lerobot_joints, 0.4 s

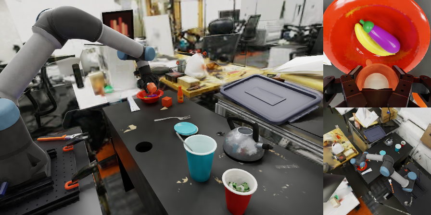R joints -155 -38 65 -107 -114 -67, 660 347 75, 3 -44 -90, 100 8 0, 54. Camera 206 -642 462, 42 80 -43, 87 -49 -9
{"j1.pos": -154.8, "j2.pos": -37.9, "j3.pos": 64.6, "j4.pos": -106.7, "j5.pos": -114.4, "j6.pos": -67.4, "grip.pos": 64}

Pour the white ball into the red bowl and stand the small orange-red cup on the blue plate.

{"j1.pos": -148.6, "j2.pos": -25.9, "j3.pos": 47.6, "j4.pos": -82.1, "j5.pos": -135.0, "j6.pos": -51.2, "grip.pos": 63}
